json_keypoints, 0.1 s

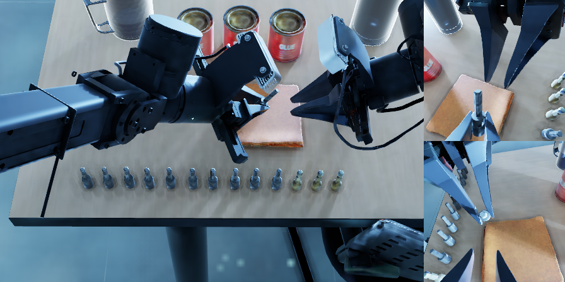R 428 -112 83, -3 88 -46, 99 -5 -16, 20. L 423 -54 85, 38 -74 -56, -92 -38 -12, 12. Camera -6 -11 698, 52 2 -86, 3 -100 0
{"right": {"points": [431.9, -218.6, 138.4, 408.0, -111.5, 85.9, 447.6, -113.5, 79.3]}, "left": {"points": [377.9, 34.6, 152.5, 408.5, -59.8, 83.1, 437.6, -47.8, 87.0]}}

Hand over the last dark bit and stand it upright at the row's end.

{"right": {"points": [432.2, -215.5, 153.4, 407.6, -104.0, 111.4, 447.2, -104.5, 105.8]}, "left": {"points": [376.9, 34.4, 149.5, 411.0, -58.4, 80.8, 429.5, -51.1, 83.1]}}
